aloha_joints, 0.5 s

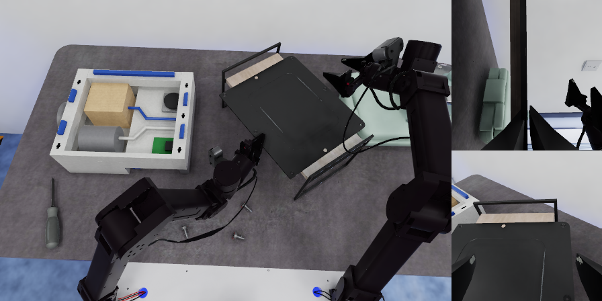R joints -13 114 110 -36 -55 -25, 528 -286 280, 61 69 -39, 69 -70 -18, 88. L joints -50 121 60 62 -16 -90, 396 -103 151, 82 -57 0, 0 0 100, 3. Camera -6 6 861, 45 -1 -89, 0 -100 1
[-0.865, 2.117, 1.055, 1.081, -0.271, -1.577, 0.03, -0.230, 1.992, 1.920, -0.635, -0.954, -0.441, 1.00]

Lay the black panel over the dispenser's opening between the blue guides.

[-0.865, 2.116, 1.057, 1.056, -0.268, -1.580, 0.00, -0.259, 1.900, 1.865, -0.630, -0.995, -0.594, 1.00]
